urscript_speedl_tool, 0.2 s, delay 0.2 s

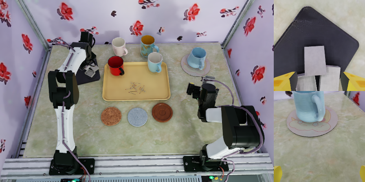R 344 877 541, 19 45 87, 97 1 -22, 93. L -293 882 709, -25 88 40, 64 -16 75, 55. Camera 955, 0 86 51, 100 0 0

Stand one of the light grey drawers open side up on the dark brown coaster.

speedl(in_tool([0.000, 0.000, 0.000, 0.00, 0.00, 0.00]), a=5) # right
rq_move(0) # right
speedl(in_tool([-0.005, -0.004, -0.002, 0.03, -0.02, -0.01]), a=5) # left
rq_move(109) # left
